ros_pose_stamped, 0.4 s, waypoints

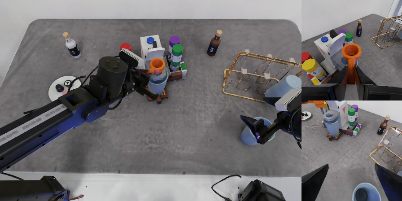R 233 -289 223, 64 46 -62, 58 -81 0, 90. L 344 21 233, 69 -53 -50, -61 -80 0, 14. Camera -1 -3 726, 46 2 -89, 2 -100 -1
right_pose: {position: {x: 0.2328, y: -0.2894, z: 0.2225}, orientation: {x: -0.856, y: -0.275, z: -0.417, w: 0.134}}
right_gripper: {position: 0.0896}
left_pose: {position: {x: 0.3435, y: 0.0205, z: 0.2333}, orientation: {x: 0.820, y: -0.277, z: 0.475, w: 0.161}}
left_gripper: {position: 0.0141}

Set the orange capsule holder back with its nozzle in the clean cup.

right_pose: {position: {x: 0.2328, y: -0.2894, z: 0.2225}, orientation: {x: -0.856, y: -0.274, z: -0.418, w: 0.133}}
right_gripper: {position: 0.0897}
left_pose: {position: {x: 0.3726, y: 0.0240, z: 0.2033}, orientation: {x: 0.819, y: -0.274, z: 0.478, w: 0.161}}
left_gripper: {position: 0.0000}
